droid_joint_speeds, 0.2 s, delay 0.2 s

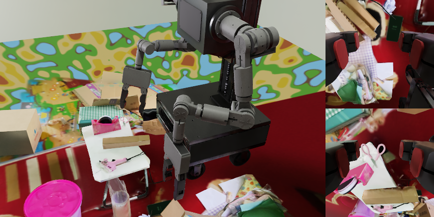R joints 94 -108 75 93 -18 -90 -46, 410 -320 292, 20 3 -98, -84 51 -15, 106. L joints -85 -80 121 -106 -4 93 -34, 410 396 270, 6 0 -100, -1 -100 0, 106. Torso joints 276. Base. Camera 816 1321 1435, -30 -77 -56, -93 36 0

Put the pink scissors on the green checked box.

[0.00, 0.00, 0.00, 0.00, 0.00, 0.00, 0.00, 0.00, 0.00, 0.00, 0.00, 0.00, 0.00, 0.00, 0.00, 0.00, 0.000, 0.050, 0.005, 0.00]
